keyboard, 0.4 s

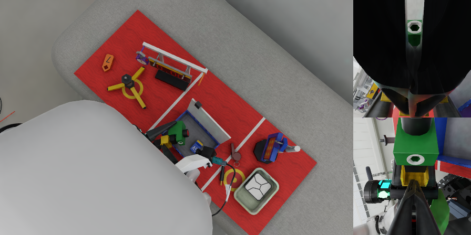R -26 669 31, -43 52 74, 34 85 -40, 0. L -6 683 77, 84 -7 54, 33 85 -41, 28. Camera 795, 0 99 15, 100 0 0

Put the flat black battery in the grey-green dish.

R> d14 r12 s13 i2 e3 l1 z15 L> x28
